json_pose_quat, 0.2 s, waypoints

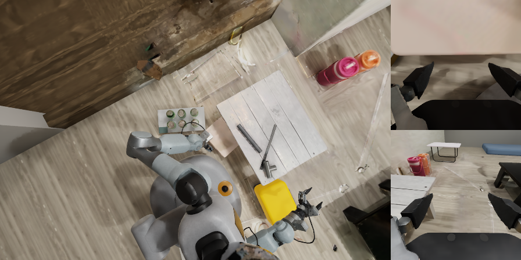R 537 -232 398, 95 11 -30, 12 -99 2, 92. L 152 295 66, 26 -19 -95, 23 -94 25, 92. Camera 93 363 1501, 2 4 -100, 88 -48 0
{"right": {"position": [0.537, -0.232, 0.398], "rotation": [0.027, -0.805, -0.055, -0.590], "gripper": 0.092}, "left": {"position": [0.152, 0.295, 0.066], "rotation": [0.111, 0.979, 0.129, 0.116], "gripper": 0.092}}

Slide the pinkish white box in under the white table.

{"left": {"position": [0.163, 0.300, 0.046], "rotation": [0.106, 0.979, 0.127, 0.123]}}
